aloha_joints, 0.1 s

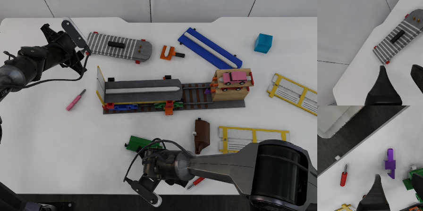R joints 72 115 -61 -15 45 -60, 133 -5 61, 12 -8 -99, 60 80 1, 55. L joints -1 107 -64 -67 11 119, 493 256 184, 72 -19 -67, -63 -59 -51, 45. Camera 11 5 845, 38 0 -92, -2 -100 -1
[-0.024, 1.864, -1.125, -1.176, 0.199, 2.084, 0.46, 1.251, 2.003, -1.072, -0.263, 0.780, -1.046, 0.55]

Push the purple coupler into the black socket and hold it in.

[0.006, 1.853, -1.091, -0.915, 0.134, 1.826, 0.45, 1.253, 1.994, -1.075, -0.258, 0.794, -1.044, 0.55]
